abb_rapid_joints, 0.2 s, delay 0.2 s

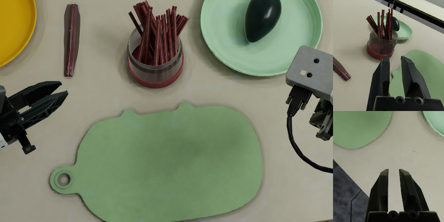R joints -91 -87 89 -4 49 46 60, 287 -208 131, 18 29 -94, 88 -48 2, 14. L joints -20 59 -25 11 -66 5 -50, 329 141 120, 55 -83 -9, -80 -56 23, 16. Camera 26 -20 833, 36 2 -93, 0 -100 -2
T_ROB_R: MoveAbsJ [-90.9,-86.8,88.8,-3.7,49.0,46.3,60.0], vmax, fine, tool0;
T_ROB_R: g_MoveTo 14.1;
T_ROB_L: MoveAbsJ [-20.1,59.1,-24.7,11.0,-65.7,4.7,-50.1], vmax, fine, tool0;
T_ROB_L: g_MoveTo 16.2;

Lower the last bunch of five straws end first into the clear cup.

T_ROB_R: g_MoveTo 13.2;
T_ROB_L: MoveAbsJ [-16.2,61.9,-21.2,13.5,-67.9,1.7,-55.2], vmax, fine, tool0;
T_ROB_L: g_MoveTo 17.3;
